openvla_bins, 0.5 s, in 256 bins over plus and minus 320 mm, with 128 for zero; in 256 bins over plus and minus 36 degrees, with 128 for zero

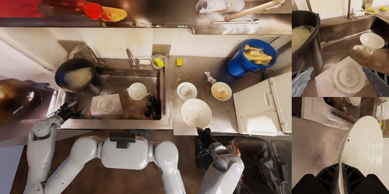R 343 209 749, -16 -43 89, -6 -89 -44, 2. L -478 61 829, 38 -51 77, 89 44 -14, 83. Camera 1140, 0 -30 -95

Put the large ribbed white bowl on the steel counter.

128 131 136 128 128 128 0 128 128 128 128 128 128 255
